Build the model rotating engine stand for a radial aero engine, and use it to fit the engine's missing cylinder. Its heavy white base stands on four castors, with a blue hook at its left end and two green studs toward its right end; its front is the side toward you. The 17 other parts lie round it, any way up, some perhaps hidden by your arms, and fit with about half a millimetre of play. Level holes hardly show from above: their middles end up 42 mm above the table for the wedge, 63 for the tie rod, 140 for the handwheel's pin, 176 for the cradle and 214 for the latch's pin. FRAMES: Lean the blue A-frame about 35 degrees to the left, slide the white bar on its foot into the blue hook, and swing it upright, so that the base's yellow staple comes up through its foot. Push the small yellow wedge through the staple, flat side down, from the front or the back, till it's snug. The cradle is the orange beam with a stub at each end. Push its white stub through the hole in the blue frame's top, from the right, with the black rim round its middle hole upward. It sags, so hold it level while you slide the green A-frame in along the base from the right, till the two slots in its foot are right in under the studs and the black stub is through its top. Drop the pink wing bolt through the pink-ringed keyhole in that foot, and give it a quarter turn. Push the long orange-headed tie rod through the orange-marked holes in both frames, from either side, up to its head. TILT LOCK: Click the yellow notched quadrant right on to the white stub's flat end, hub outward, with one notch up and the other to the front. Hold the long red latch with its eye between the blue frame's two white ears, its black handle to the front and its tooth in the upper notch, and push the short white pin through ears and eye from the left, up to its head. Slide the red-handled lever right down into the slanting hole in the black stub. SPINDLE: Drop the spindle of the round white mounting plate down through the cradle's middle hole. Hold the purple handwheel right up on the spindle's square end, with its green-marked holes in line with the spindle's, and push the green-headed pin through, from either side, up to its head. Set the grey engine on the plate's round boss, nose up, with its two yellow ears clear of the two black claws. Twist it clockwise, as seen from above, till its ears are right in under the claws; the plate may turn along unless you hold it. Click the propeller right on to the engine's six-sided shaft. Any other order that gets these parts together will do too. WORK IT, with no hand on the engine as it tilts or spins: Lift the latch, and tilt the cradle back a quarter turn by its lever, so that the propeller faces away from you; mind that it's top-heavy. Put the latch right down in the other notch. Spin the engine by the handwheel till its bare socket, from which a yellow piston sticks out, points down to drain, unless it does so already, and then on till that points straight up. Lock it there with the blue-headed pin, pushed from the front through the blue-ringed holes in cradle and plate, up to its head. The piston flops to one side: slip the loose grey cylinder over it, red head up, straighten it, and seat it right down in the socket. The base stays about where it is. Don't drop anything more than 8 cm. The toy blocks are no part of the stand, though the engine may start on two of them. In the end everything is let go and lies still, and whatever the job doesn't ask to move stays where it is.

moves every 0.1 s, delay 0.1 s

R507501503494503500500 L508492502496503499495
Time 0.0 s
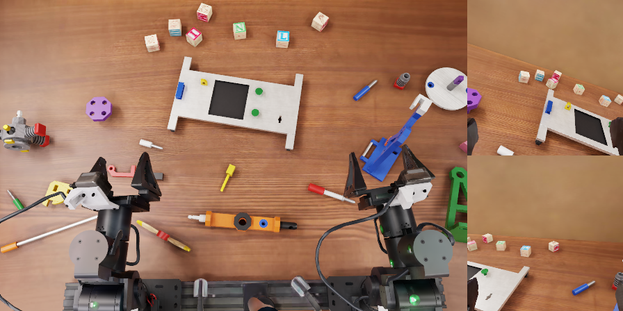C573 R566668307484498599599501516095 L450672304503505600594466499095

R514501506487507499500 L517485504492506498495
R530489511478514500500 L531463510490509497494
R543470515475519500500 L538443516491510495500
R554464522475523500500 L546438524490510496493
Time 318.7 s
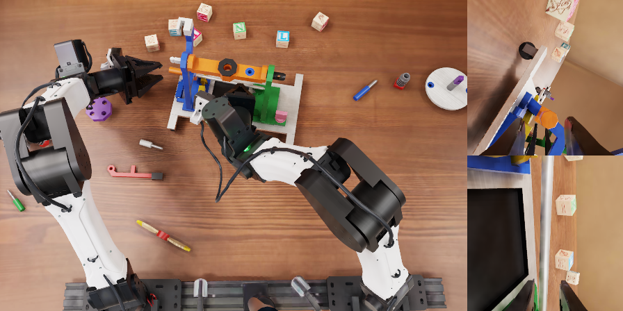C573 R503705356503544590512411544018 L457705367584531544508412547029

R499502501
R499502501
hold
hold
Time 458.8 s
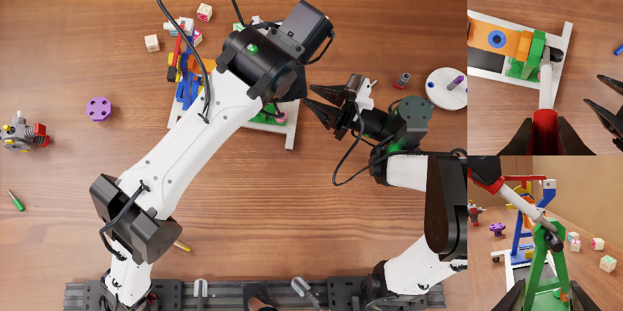C573 R537677339411501546546499589030 L520661334514591539598483505016

L502497499
L502498500
L502494508506499500490
L499489515509498501490
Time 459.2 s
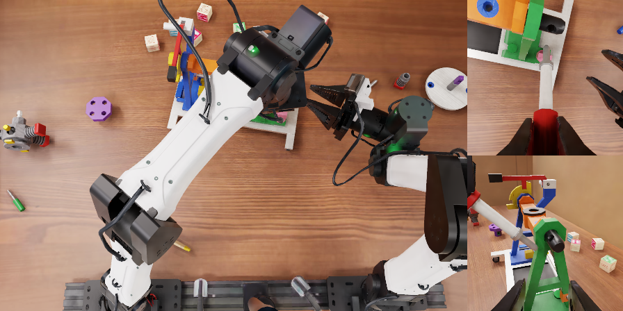C573 R537677339411501546546499589030 L522663329518594530598480503016

L495491514508497502490
L494491512508497503490
L494491511507498502490
L495493508505498502490
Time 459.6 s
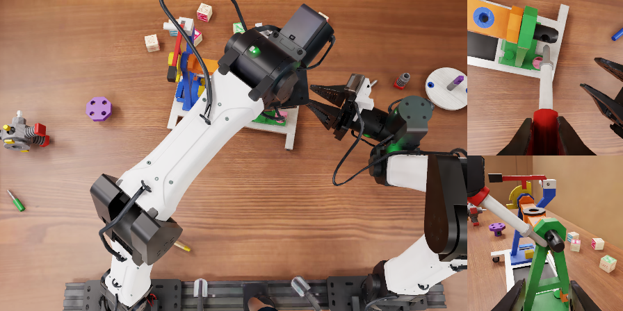C573 R537677339411501546546499589030 L521663331516593534598481503016

L496493505504499501490
L498494504
L499496502
L498496501
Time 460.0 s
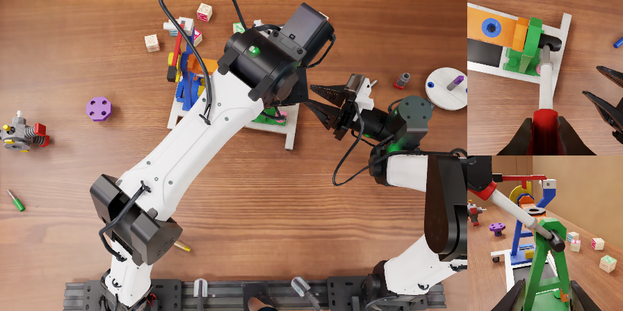C573 R537677339411501546546499589030 L521662332515592536598482504016

L498496501
L499497501
L499497501
L499497501
L499497500
L499497500499501500490
L499497500498501500490
L499498500497502499490
L501506499494503500490
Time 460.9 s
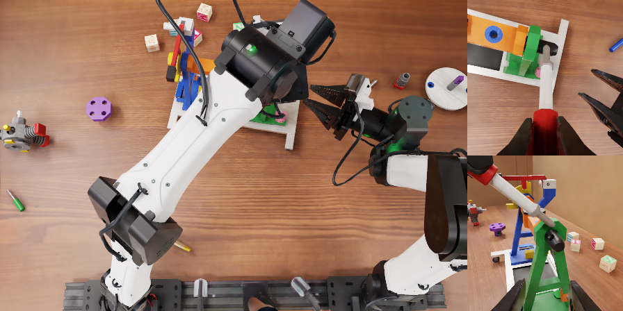C573 R537677339411501546546499589030 L521658333516591539598481503016

L502510498492503500490
L503513500492503499490
L504517499492503499490
L504518498492503500490
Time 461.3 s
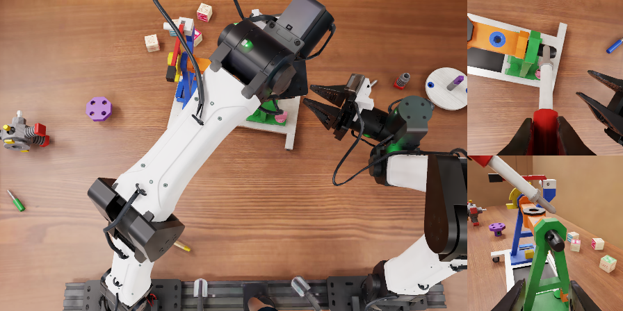C573 R537677339411501546546499589030 L520656333516591539598481502016

L505518498492502500490
L505518499492502500490
L505516501494502499490
L503509501496501499490
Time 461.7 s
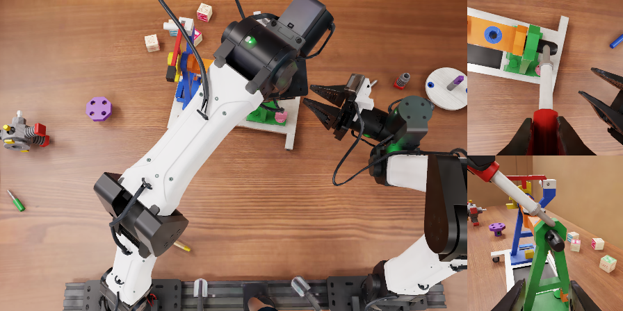C573 R537677339411501546546499589030 L521660333516593534598482502016

L502505501
L502505501
L501506501
L501505501
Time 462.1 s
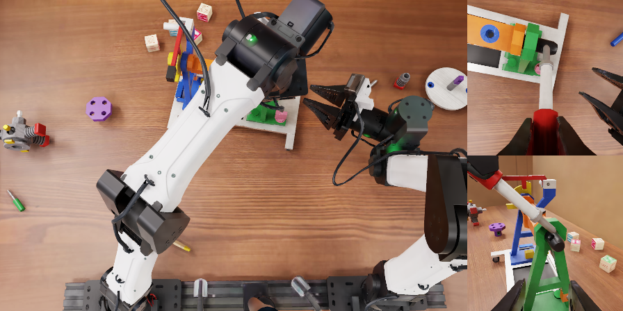C573 R537677339411501546546499589030 L521660334517593533598481502016

L501505501
L502505500
L502505500
L501504500
L501503500
L501503500
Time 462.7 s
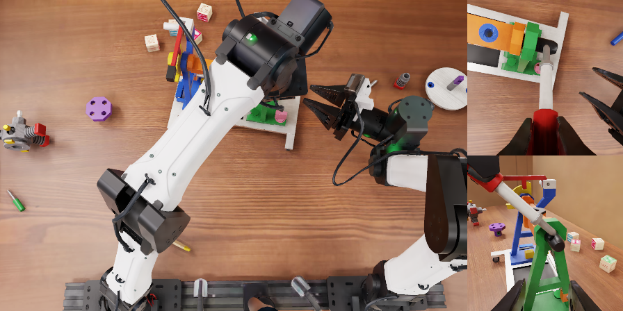C573 R537677339411501546546499589030 L521661334517593533598481502016

L501503500
L501503500
L501503500
L501503500
L501503500
L500503500
L501503500
L500503500
L501504499
L502504497
L501505496
L501506496
L500506495
L500507495
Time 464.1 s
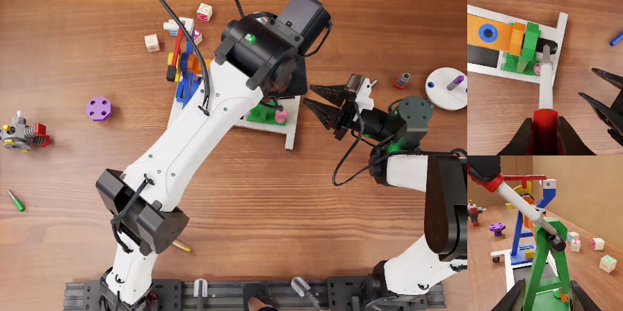C573 R537677339411501546546499589030 L521661334518593533598480502016

L500507495
L501507495
L501507495
L501506495
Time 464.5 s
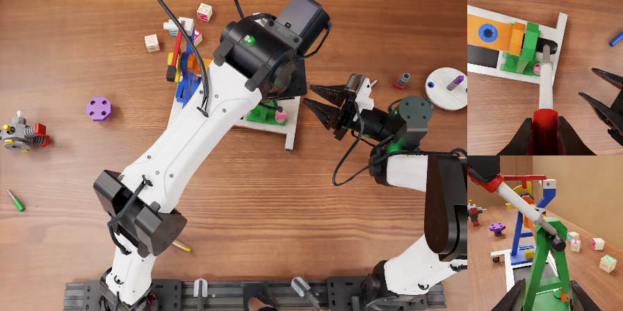C573 R537677339411501546546499589030 L521661334518593533598480502016

L501506495
L501506495
L501506495
L500506496
L499506496
L499506496
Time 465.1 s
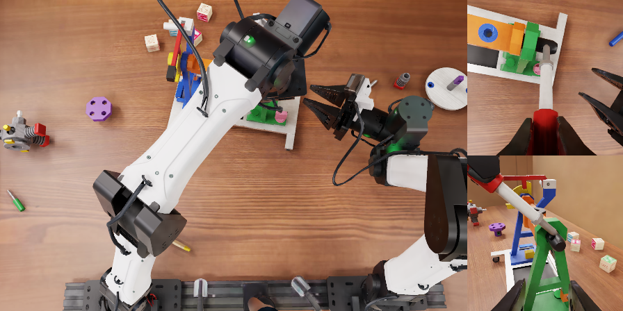C573 R537677339411501546546499589030 L521661334518592533598480502016

L500506496
L500506496
L500506496
L500506496
L500506497
L499506497
L500506497
L499505496
L499504495
L499503494
L499503494
L499503494
L499503494
L499503494
L499503494
L499502494
L499502495
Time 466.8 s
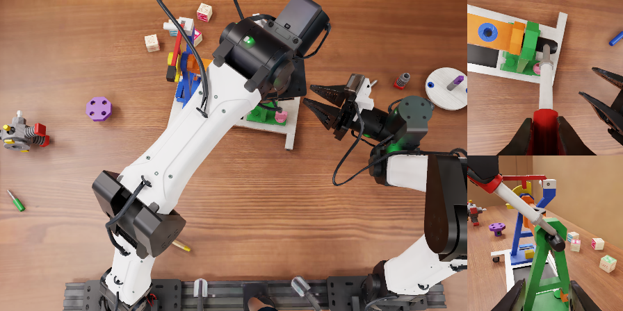C573 R537677339411501546546499589030 L521661333518593533598480502016

L499502495
L499502495
L499502495
L500498498
L500497499
L500497499
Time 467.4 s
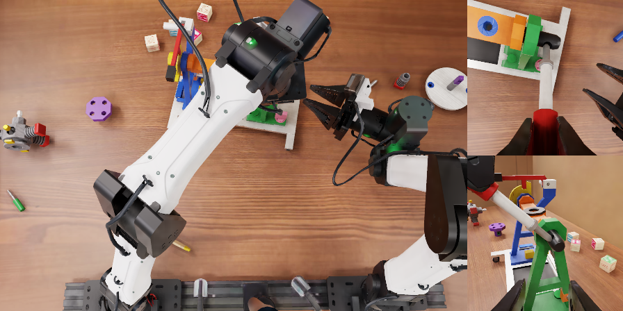C573 R537677339411501546546499589030 L521662333517593532598481502016

L500497499
L500497499
L500497499
L500497499
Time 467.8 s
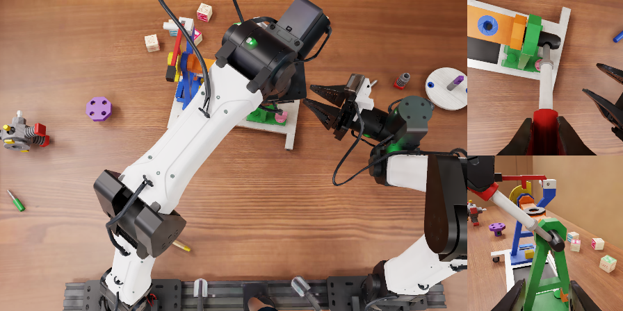C573 R537677339411501546546499589030 L521662332517593532598481503016

L500497499
L500497499
L500497500
L500497502
L499497503
L500498504
L501498506
L501499506
L501500507
L501501507
L501501507
L501502507
L501502507
L501501507
L501502507
L501501507
L500501506
L500501505
L500500503
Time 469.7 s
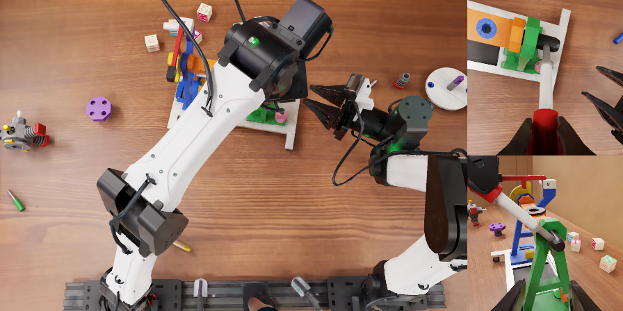C573 R537677339411501546546499589030 L521663333517593532598482503016

hold
hold
L499502502502501499490
L499504503503500499490
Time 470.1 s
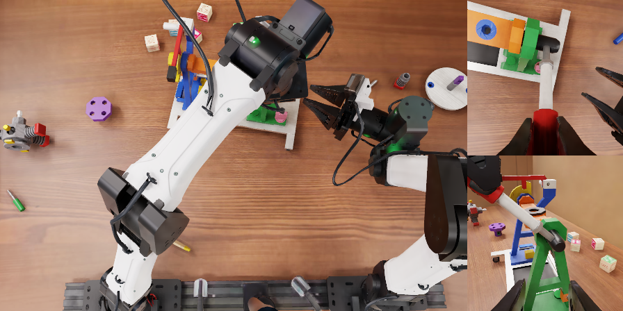C573 R537677339411501546546499589030 L521663334517593532598481502016

L498505503
L498506504503500500490
L499506505
L499507506
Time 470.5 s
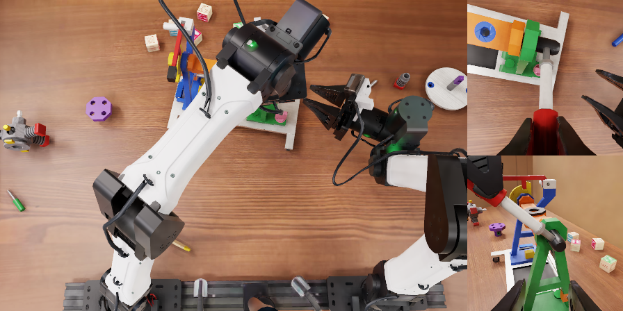C573 R537677339411501546546499589030 L521664334518592534598480502016

L500508507
L500508508
L500509509
L500510510
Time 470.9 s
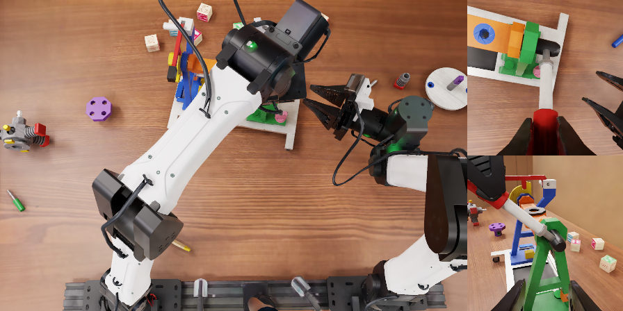C573 R537677339411501546546499589030 L521664334518592534598480501016

L500510510
L500509509
L500509509
L500508508
L500508508
L500508508
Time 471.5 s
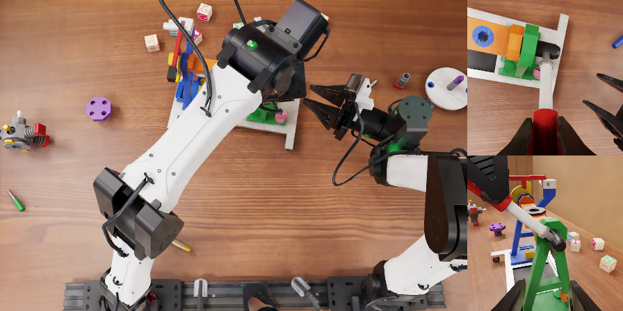C573 R537677339411501546546499589030 L522665335518592534598480501016

L500507507
L500507506
L500506506
L499506505
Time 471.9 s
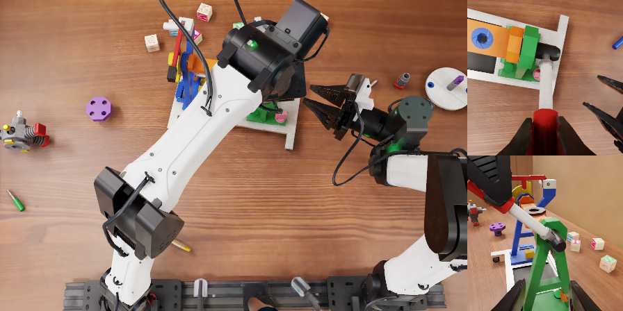C573 R537677339411501546546499589030 L522665336518592534598480501016

L499505505
L499505504
L499504504
L499503503
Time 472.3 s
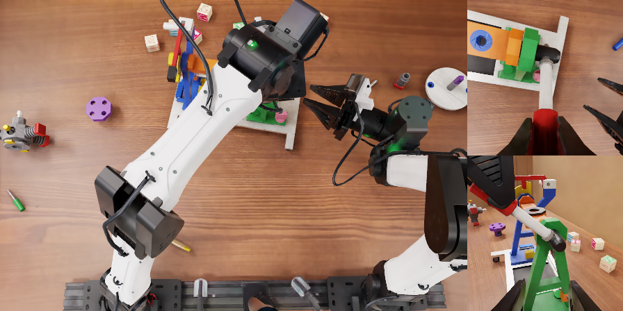C573 R537677339411501546546499589030 L522666336518592535598480501016

L499503502
L499503502
L499502501
L499502501
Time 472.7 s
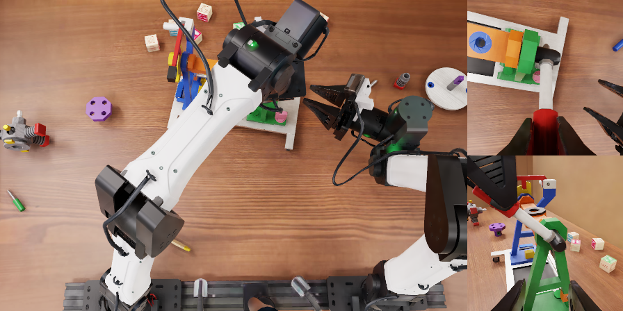C573 R537677339411501546546499589030 L522666337518592535598480501016

hold
L499501500499500500514
L499501500499500500514
L499501499499500500510
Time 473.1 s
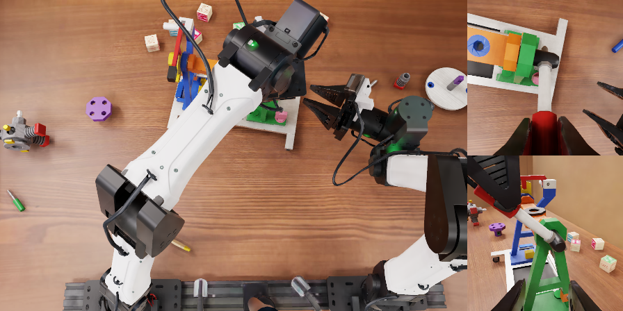C573 R537677339411501546546499589030 L522668338518592535598480501028

L498494496
L498489495
L498489496
L500489495
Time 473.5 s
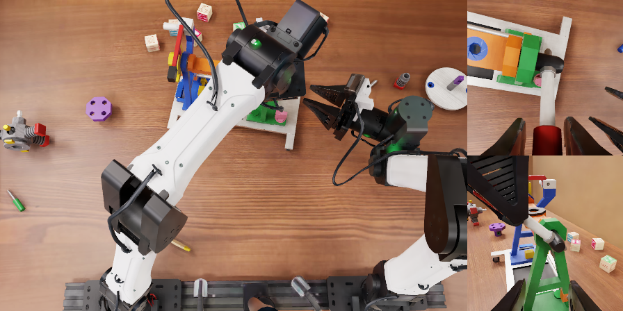C573 R537677339411501546546499589030 L522670338517593533598482502029

L502488496503500499500
L500481493
L497475491
L496467489503500498500
